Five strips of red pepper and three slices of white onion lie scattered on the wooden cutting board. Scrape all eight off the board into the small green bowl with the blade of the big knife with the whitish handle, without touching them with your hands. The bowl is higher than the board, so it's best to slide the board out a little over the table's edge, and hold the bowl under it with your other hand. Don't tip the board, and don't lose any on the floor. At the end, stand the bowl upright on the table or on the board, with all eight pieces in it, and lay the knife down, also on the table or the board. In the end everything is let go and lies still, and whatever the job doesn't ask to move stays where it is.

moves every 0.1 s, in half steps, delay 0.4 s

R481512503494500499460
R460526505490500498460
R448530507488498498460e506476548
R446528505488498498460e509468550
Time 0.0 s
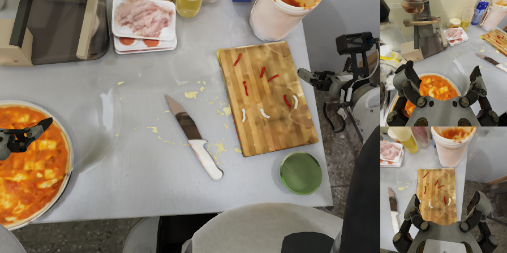C573 R602660340483560578598501520121e651668242 L432658306532530590595497468121e461675200

R456526509489500494460
R454528508489498496460
R448528507488498498460e485480550
R448528507488500498466e493470554
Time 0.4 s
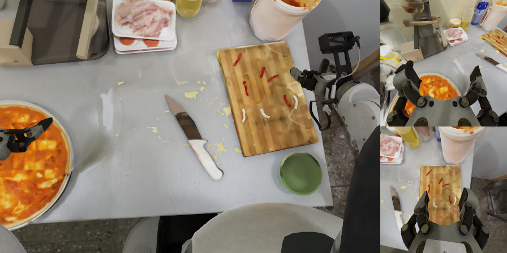C573 R593666340484567573598502520064e650666249 L432658306532530590595497468121e461675200

R454526508489498494482
R454528508489498496500
R448528507488498498500
R448528507487500496500e480464553
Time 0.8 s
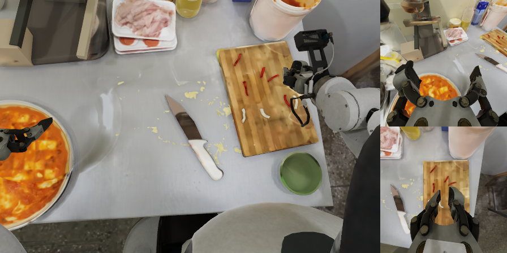C573 R584673341486574566598501519002e648662258 L432658306532530590595497468121e461675200

R450526507489500496500e477464553
R452524510490498496500
R450528507489498496500
R448530505486498498500e461480540
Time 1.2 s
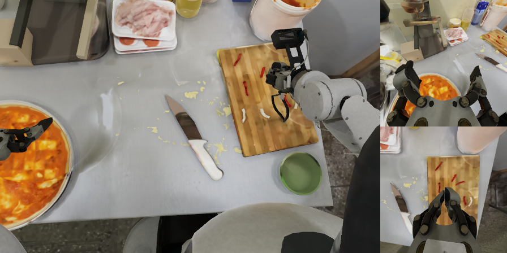C573 R574679342487580558598501519000e644658267 L432658306532530590595497468121e461675200

R450526507489498496500
R450526509489500496500
R446530505488500498500
R448530505488500498500
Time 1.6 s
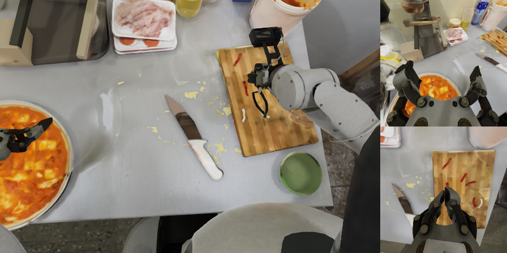C573 R565686343489585551598501520000e638653275 L432658306532530590595497468121e461675200

R451534504488500498500
R451534504488498498500e453488522
R469520503494498499500e475482518
R481518505498500498500
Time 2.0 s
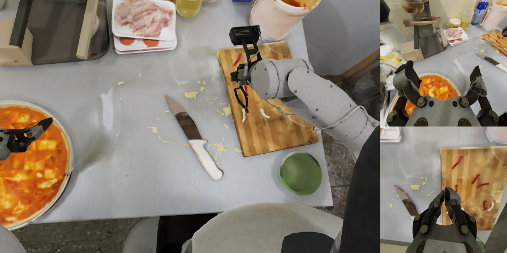C573 R556692345491589544598500520000e629651281 L432658306532530590595497468121e461675200

R481526505496500497500
R478530498
R484518497
R492516497
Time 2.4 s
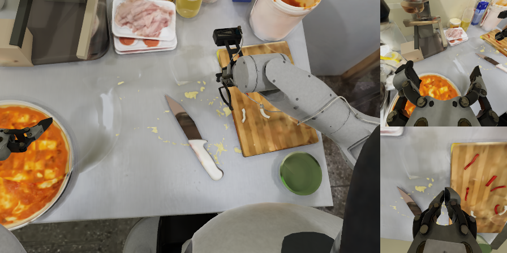C573 R549697346492592539598500520000e622650284 L432658306532530590595497468121e461675200

R496518499e499494504
R496520497e501492504
R502514502
R502512502
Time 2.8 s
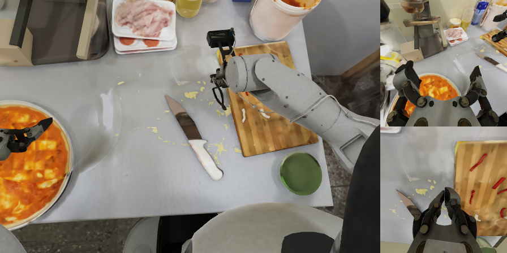C573 R546701346492592538598500520000e619651284 L432658306532530590595497468121e461675200

R500514500
R498516498
R496514497
R496508497
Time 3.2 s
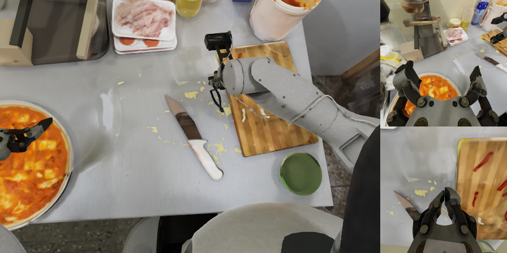C573 R546704346492592538598500520000e619651284 L432658306532530590595497468121e461675200

R496502499
hold
hold
R504512501
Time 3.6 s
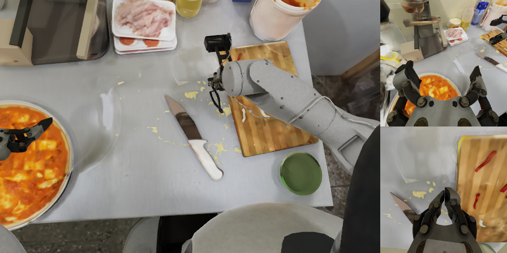C573 R546706346493592537598500520000e619652284 L432658306532530590595497468121e461675200

R510526502498500500500
R522530502 Le482484473
R531524507498504500500 Le480480466
R541512509500508500500 L500508498
R545504510500508500500
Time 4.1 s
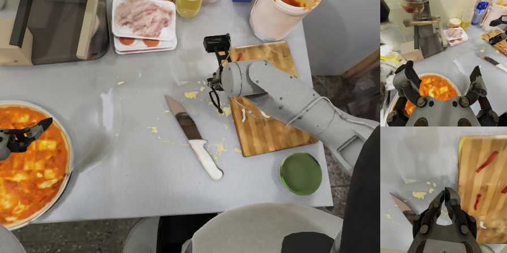C573 R546709346492593537598500521000e619653283 L432658306532530590595497468121e461674199

R547500510500508500500
R553504513500510500500 Le486486477
R553506511500510500500 Le484484475
R553506509498510498500 L500504498
